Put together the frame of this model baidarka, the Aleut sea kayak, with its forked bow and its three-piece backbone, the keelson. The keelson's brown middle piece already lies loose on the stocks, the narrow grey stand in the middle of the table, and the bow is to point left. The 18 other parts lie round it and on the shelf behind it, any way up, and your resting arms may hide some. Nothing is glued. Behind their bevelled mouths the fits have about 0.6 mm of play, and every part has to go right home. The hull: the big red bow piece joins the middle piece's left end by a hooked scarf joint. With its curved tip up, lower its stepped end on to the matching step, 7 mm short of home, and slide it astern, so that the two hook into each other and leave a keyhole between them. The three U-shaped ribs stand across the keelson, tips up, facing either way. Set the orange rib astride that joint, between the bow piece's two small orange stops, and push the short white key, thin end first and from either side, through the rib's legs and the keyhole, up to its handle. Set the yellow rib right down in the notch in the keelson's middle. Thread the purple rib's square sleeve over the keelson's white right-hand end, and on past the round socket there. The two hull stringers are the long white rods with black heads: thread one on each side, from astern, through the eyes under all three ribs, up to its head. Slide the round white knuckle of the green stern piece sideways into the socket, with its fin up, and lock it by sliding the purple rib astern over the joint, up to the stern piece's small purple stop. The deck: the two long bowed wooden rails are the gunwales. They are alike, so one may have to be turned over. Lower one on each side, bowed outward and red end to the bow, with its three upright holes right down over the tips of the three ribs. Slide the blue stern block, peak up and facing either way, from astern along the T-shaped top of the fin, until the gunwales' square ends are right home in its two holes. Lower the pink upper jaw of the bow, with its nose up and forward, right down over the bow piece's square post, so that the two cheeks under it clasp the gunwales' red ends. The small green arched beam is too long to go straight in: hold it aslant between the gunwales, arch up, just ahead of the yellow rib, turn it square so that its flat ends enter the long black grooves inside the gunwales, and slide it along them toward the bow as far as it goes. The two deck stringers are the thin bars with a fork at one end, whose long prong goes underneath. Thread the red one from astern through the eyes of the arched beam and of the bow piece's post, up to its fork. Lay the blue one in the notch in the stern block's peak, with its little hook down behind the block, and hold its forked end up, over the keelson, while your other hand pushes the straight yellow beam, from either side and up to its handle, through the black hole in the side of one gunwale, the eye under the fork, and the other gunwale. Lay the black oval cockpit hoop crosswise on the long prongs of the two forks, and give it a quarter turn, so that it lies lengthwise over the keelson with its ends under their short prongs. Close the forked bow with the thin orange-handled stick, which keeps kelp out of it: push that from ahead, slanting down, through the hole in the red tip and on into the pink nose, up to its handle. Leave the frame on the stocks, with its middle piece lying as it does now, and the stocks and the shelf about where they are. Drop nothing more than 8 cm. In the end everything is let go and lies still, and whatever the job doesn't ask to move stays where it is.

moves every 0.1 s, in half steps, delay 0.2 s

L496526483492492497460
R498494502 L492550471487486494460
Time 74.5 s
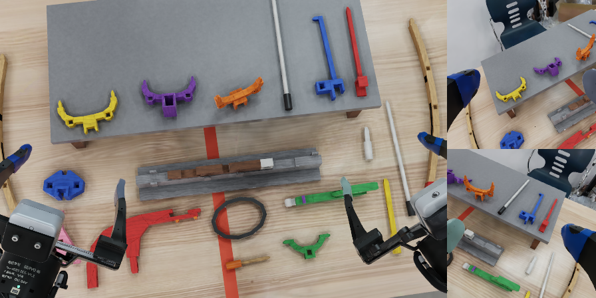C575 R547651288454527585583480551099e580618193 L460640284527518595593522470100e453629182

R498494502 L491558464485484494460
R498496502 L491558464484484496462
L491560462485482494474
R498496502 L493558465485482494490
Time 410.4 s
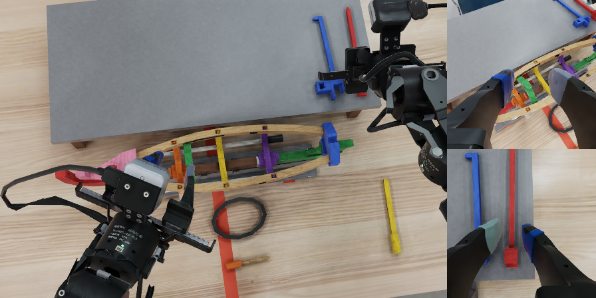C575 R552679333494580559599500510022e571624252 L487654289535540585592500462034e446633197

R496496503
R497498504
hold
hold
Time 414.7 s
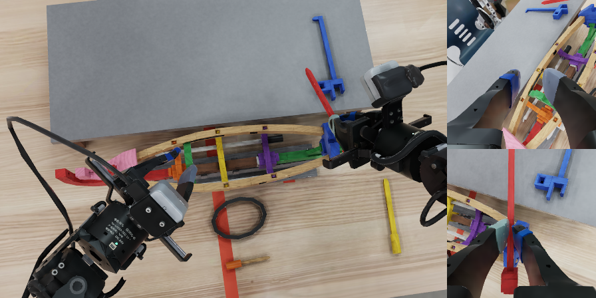C575 R537673305451571551585526546006e587621232 L490657290559529576564541435022e437630204

R462494467502486512496 L502502502509512509500
R451492461504482515496 L504502501513516512500
R438492452502480516496 L504504503512518514500
R458496464500486512496 L502502502507512507500
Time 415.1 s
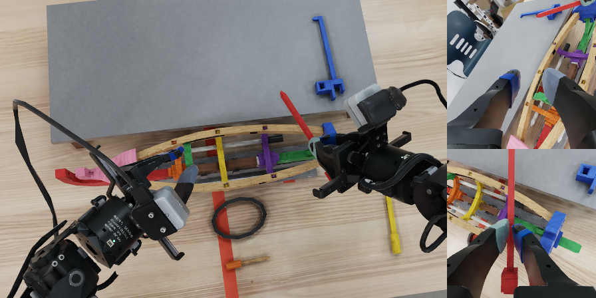C575 R530672297440566545577533555006e587622229 L490657290564528571554551432022e435629206

R456496470502486512496 L502502502509512507500
R446496467502484514496 L502504500511516511500
R440496462500482516496 L502504500511516511500
R453494472502486512496 L502502502509512509500
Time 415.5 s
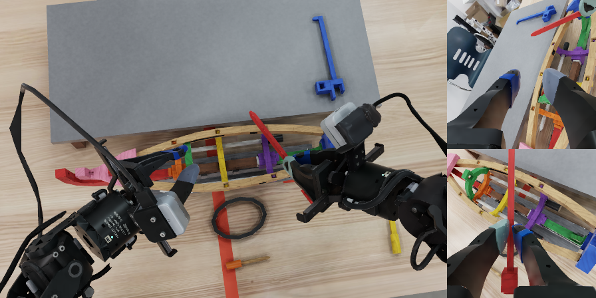C575 R520671290430560539567538563006e586624227 L491658291569527567543559432022e434628209

R477496489503494506496 L504504503512518514500
R492496499 L504504503518524518500
R498496502 L503504504519528521500
R498496502 L504506503522528519500
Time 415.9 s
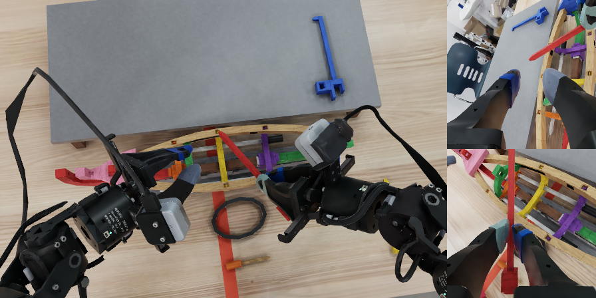C575 R513671285423555533560542568006e584626227 L492659291575528561529568433022e433628212

R500496502 L503506504522526519500
R500496502 L503506504519526521500
L505502507522528519500
L505502507522528519500
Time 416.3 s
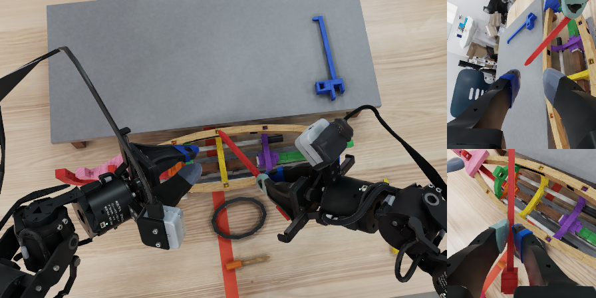C575 R512671285423555533559542568006e584626227 L494660291581531549506579440022e432626218

L503504504522526519500
L507502505522526519500
L507502505522528519500
L507500505522528519500
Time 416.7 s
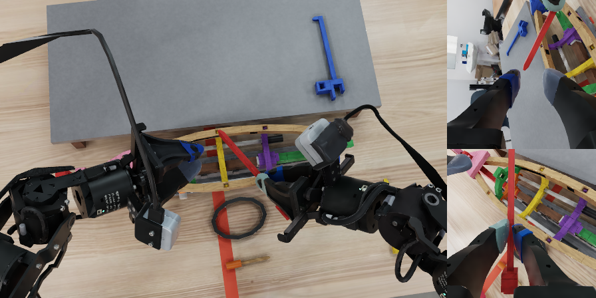C575 R512671285423554533559542568006e584626227 L494661292585537538484587453022e432625224

L505502505522528519500
L508504503520528519500
L509504505514520514500
L511504506509512507500
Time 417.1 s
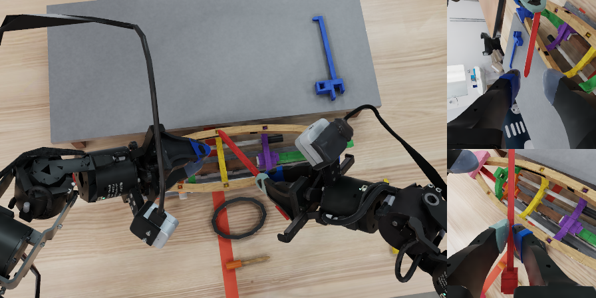C575 R512671285423554533559542569006e584626227 L496662292586544527464589471022e432623230

L514506504507510505500
L512506504507508505500
L506500503504506503500
hold
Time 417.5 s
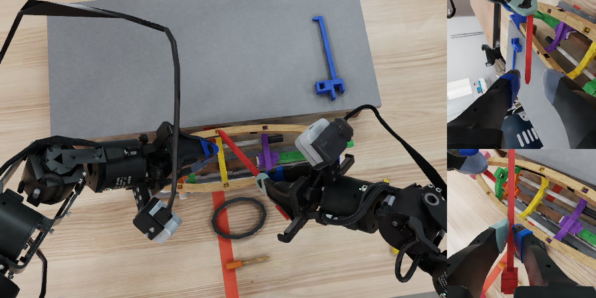C575 R512671285423554533559542569006e584626227 L498664293585547522456588481022e434623233

hold
hold
hold
L512506502
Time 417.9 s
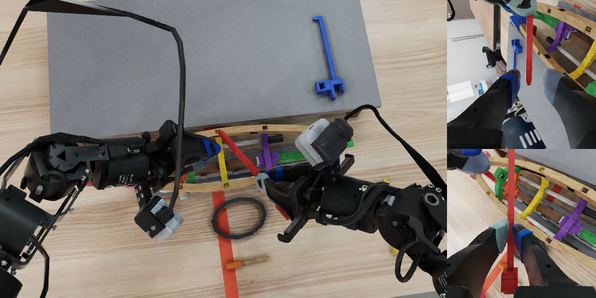C575 R512671285423554533559542569006e584626227 L498664293585548521455588482022e434623235

L522512503
L524514503
L516510504
L511508506
L511506506
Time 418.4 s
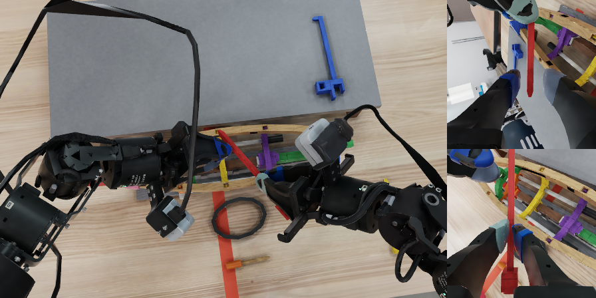C575 R512671285423554533559542569006e584626227 L502666293586548520455588482022e436624236

L511506506
L511506506
L511508506
L507504505502498500478
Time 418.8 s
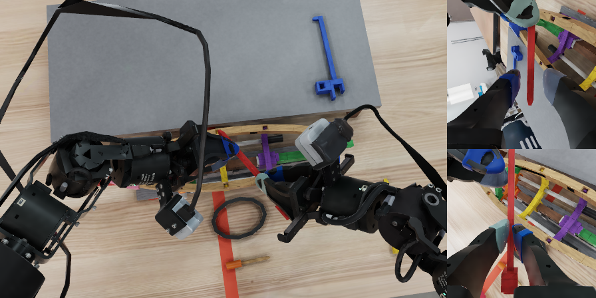C575 R512671285423554533559542569006e584626227 L504667294586548520455588482022e438625237

L501502504502498500478
L500500500500498500490
L500500500500500500494
L498500502500500500494
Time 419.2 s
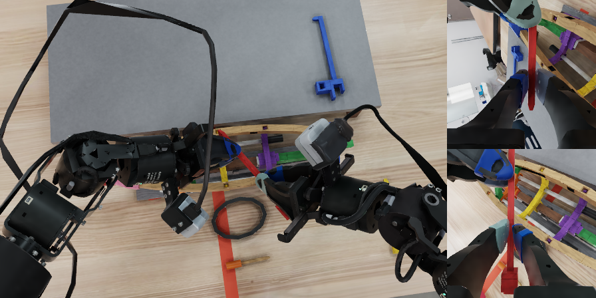C575 R512671285423554533559542569006e584626227 L506668295585547521455588483006e439626238

L498502500500498500494
hold
hold
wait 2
R500500500500500500514
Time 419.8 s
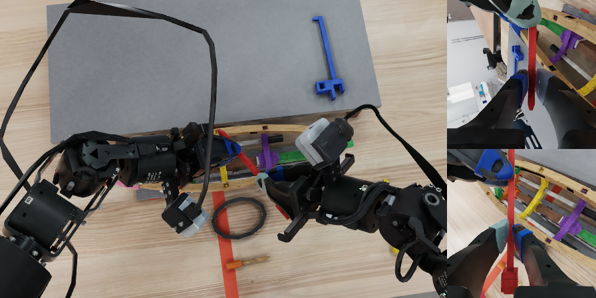C575 R512671285423554533559542569006e584626227 L506667295585547522456588483006e439626238

R500500500500500500514
R500500500500500500511
hold
hold
hold
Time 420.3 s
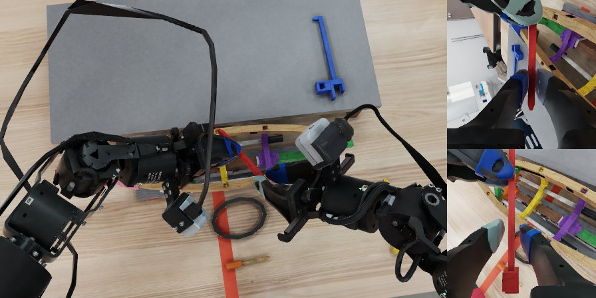C575 R512671285423554533559542569018e584625227 L506668295585547522456588483006e439625237

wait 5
R521484491 L477486493
R545468480 L451472488
R538476485 L461478493
R519486492508496485500 L460488497502486498494
R501482492513490476500 L458484495505474493494
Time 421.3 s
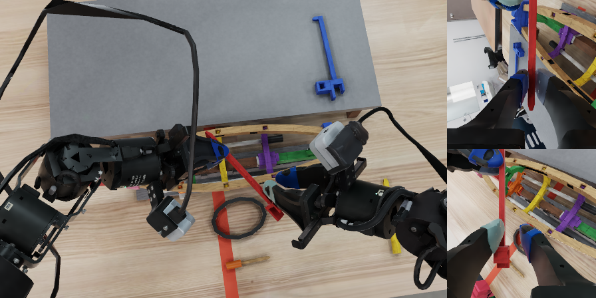C575 R517667283423554533559542569019e588622225 L500665294585548522455588483006e435624234

R489482492516486470521 L440494498507466493494
R478486497518484468521 L443498503507466491494
R469486502520484470512 L445502503507464491494
R466486502520486472500 L443504505507464493494
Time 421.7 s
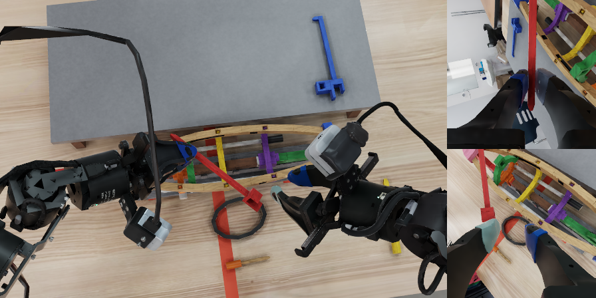C575 R518665282432565533561525575033e590620226 L490663293581543539462590478006e429622226

R466488502518486472500 L443504503507464493494
R465488504518486472500 L443504505507464491494
R465486504520486470500 L443504503507464491494
R466488502518484470500 L441506504507464491494
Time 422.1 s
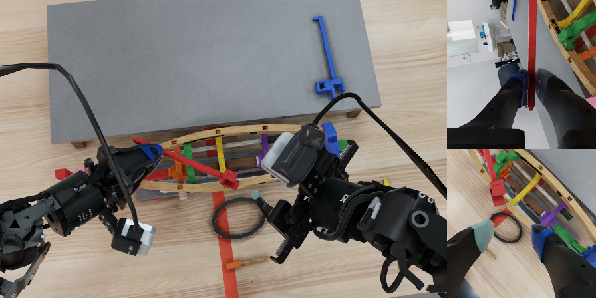C575 R513664283444575536556502583039e585623232 L479664294570536561473593475006e427621217

R464488501518484472500 L466504502505480495494
R465488504520486472500 L488502500500494498494
R466488502518486472500 L497498504
R466490502518484472500 L497498504
